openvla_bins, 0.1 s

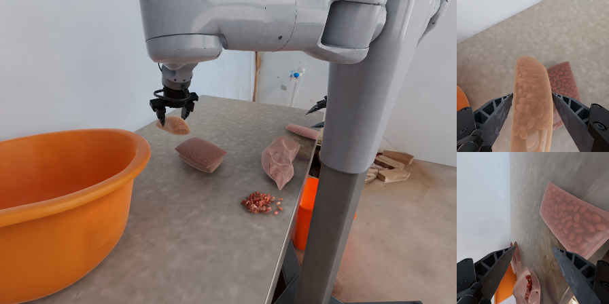R 349 -136 1109, -88 34 32, 45 82 36, 59. L -171 -88 820, -23 65 72, 82 -26 50, 62. Camera 486, 0 -88 -47

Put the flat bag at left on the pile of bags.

134 128 131 128 129 129 184 128 128 128 128 128 128 67
